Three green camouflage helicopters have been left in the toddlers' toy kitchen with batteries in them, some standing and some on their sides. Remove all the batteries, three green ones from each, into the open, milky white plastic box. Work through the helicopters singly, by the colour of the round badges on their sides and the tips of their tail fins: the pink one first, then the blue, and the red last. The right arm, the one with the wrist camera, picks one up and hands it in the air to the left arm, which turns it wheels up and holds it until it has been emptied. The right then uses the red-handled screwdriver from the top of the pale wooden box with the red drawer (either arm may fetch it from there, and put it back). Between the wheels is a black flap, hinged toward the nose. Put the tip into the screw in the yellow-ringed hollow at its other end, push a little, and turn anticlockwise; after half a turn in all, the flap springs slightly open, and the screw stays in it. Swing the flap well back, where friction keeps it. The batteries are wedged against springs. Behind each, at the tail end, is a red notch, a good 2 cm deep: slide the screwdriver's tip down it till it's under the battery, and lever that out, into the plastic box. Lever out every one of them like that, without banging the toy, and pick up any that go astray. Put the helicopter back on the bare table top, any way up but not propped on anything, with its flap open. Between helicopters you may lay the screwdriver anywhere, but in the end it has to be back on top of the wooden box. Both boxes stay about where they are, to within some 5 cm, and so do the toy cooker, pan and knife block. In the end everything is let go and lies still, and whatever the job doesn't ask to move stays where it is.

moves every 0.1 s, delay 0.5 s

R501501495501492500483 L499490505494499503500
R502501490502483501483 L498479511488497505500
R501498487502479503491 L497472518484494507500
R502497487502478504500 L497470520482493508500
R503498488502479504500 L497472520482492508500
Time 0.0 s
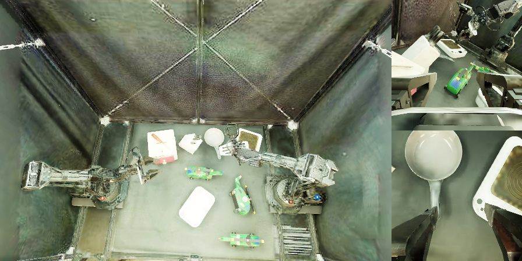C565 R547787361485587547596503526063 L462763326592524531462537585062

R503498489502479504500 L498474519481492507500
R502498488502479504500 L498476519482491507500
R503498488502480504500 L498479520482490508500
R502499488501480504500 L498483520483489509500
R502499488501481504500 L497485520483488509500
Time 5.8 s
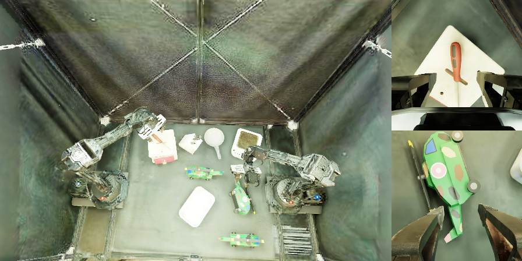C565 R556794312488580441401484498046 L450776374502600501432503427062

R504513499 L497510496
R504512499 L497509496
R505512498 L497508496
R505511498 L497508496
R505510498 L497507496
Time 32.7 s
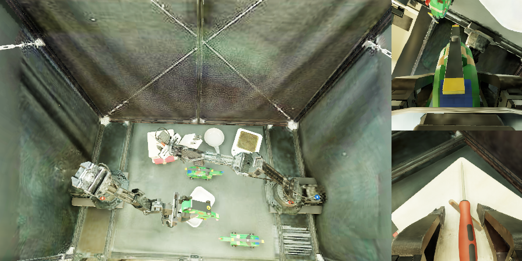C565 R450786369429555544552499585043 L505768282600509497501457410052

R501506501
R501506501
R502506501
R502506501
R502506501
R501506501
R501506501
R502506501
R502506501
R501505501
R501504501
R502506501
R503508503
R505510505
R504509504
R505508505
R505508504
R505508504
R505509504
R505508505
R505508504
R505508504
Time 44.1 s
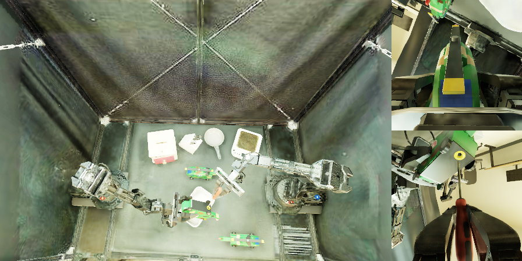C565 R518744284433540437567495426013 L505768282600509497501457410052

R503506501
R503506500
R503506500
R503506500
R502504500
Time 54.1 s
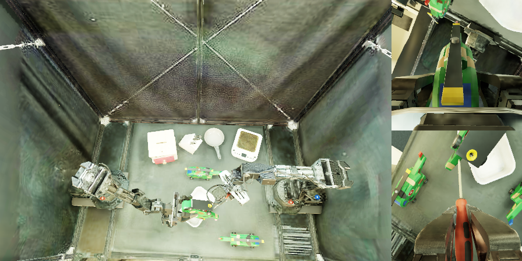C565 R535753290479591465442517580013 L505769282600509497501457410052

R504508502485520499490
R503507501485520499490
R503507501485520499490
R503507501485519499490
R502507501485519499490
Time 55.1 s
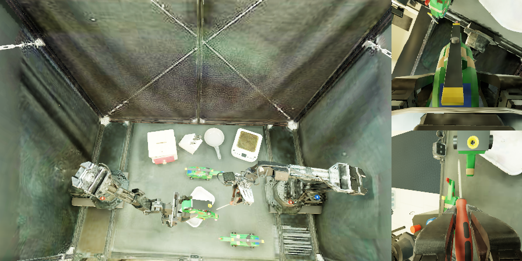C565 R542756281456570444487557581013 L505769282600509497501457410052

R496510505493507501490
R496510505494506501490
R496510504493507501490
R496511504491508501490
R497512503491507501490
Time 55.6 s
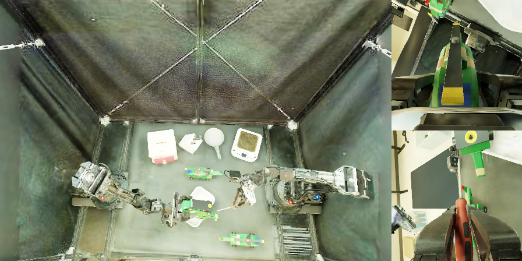C565 R543759277442554439499575567013 L505769282600509497501457410052

R498511504493506501490
R497509506496504499490
R496507507499503498490
R497507508500503498490
R497507507
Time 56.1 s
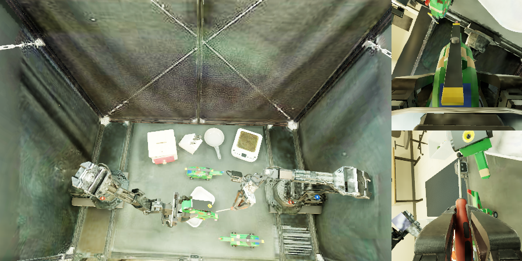C565 R542761275436544437500582557013 L505769282600509497501457410052

R498507507
R498506505
R498503504
R499502502
hold
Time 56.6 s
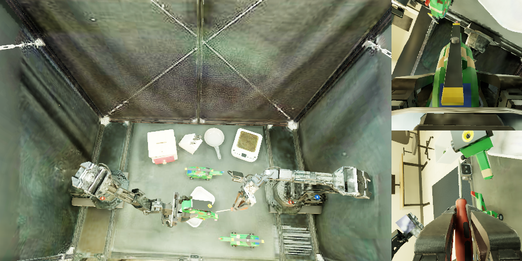C565 R542762274433540437501584554013 L505769282600509497501457410052

hold
hold
hold
R495505497501501503490
R489511495502502505490
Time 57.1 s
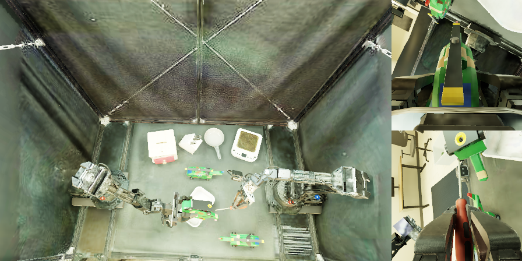C565 R541763276433541439503584554013 L505769282600509497501457410052

R486506496501502503490
R486500497
R490489503
R493480507500498501490
R495475511500498500490
R495471514500498499490
R493467516501497498490
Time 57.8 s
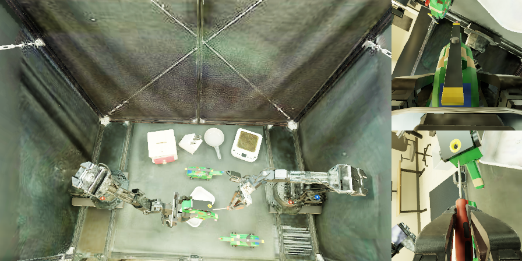C565 R538767276430540442502583555013 L505769282600509497501457410052

R491463520502497498490
R485460522502497496490
R480458523502497495490
R473460521501496493490
R468462520502495492490
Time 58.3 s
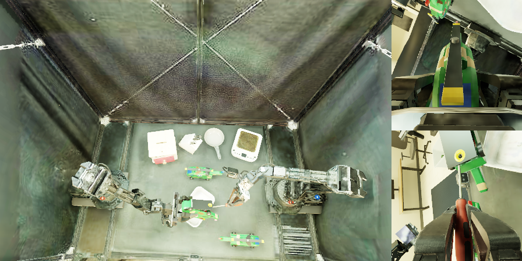C565 R536760279432542439504584554013 L505769282600509497501457410052

R464469516502495492490
R462474513502495492490
R472480508502496495490
R475485504502496496490
R474487500502496496490
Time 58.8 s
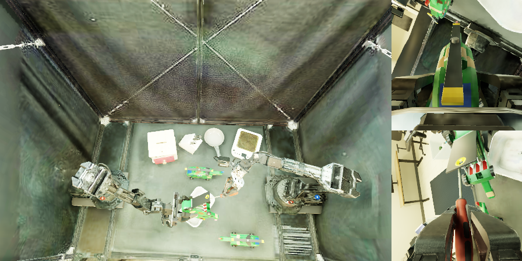C565 R529745287441548435509584554013 L505769282600509497501457410052

R472490497501496495490
R472491495501496495490
R471495493501495495490
R470498492501495496490
R481496493501497498490
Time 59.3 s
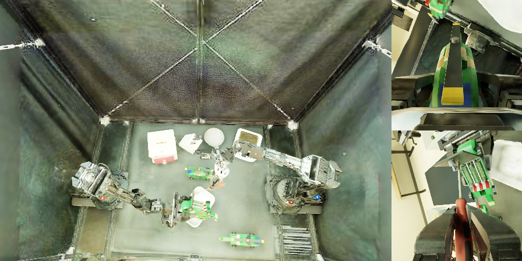C565 R516739292452556432517582555013 L505769282600509497501457410052

R492492494
R509488498502500504490
R522489500501501506490
R533494498501502508490
R537499497501503508490
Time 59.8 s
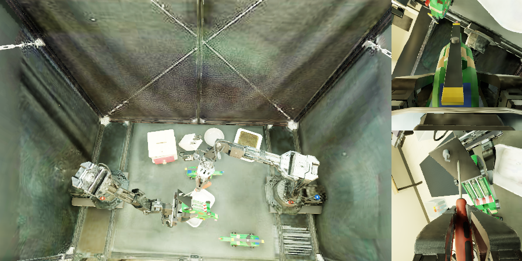C565 R504741291463560429523580556013 L505769282600509497501457410052

R531501496501503507490
R531505493500503507490
R532509491500503507490
R530509491500503507490
R529510491501503506490
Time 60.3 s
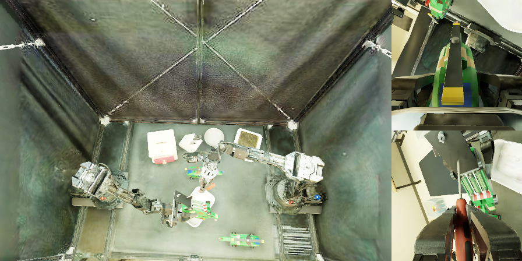C565 R510743291461560430521580557013 L505769282600509497501457410052

R526510492500503505490
R522508493500503505490
R518506494500502504490
R513503496500502503490
R508503496500501501490
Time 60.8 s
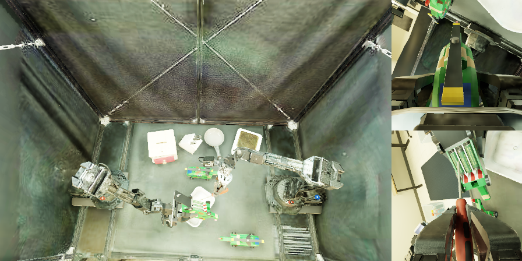C565 R523749287455557431516581556013 L505769282600509497501457410052

R506503496500500500490
R505503496
R504503495501499500490
R504503494501499499490
R504503494
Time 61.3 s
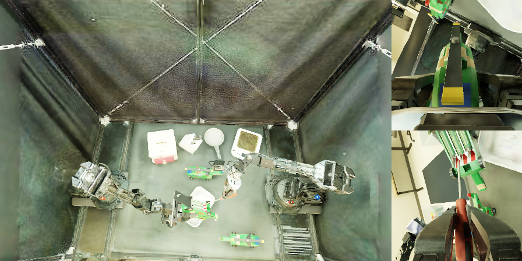C565 R531754285451555432515582556013 L505769282600509497501457410052

R504503493500498499490
R503501495
R502499496
R501499497
R501499497
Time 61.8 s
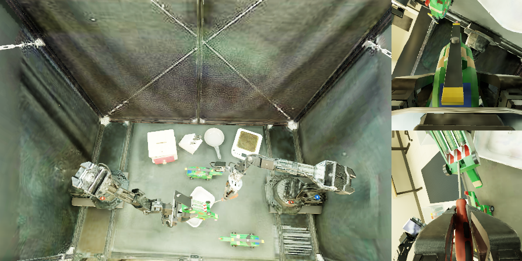C565 R533757284452556433517581556013 L505769282600509497501457410052

R502498497
R501498497
R501498497
R501499498
R501498499
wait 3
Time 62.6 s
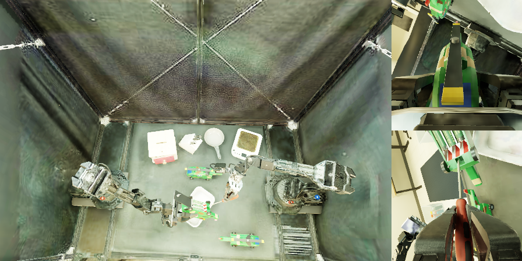C565 R534758283453556432517581556013 L505769282600509497501457410052

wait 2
R495503498501501500490
R490505496501502500490
R486508494
R485510495501502500490
R484508496
R483507497500502502490
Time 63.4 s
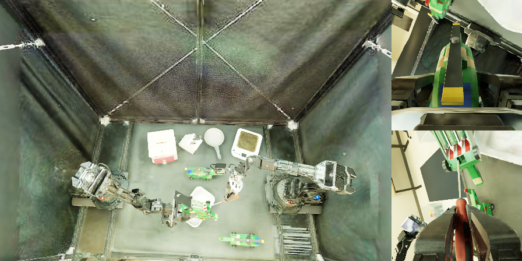C565 R534758283453556432516581556013 L505769282600509497501457410052

R482506500500502502490 L501497505
R481506501500503503490 L503495509
R483503503500503503490 L505493511500497497490
R486501505501504502490 L506490514499496496490
R489503503500506507490 L507489517499495496490
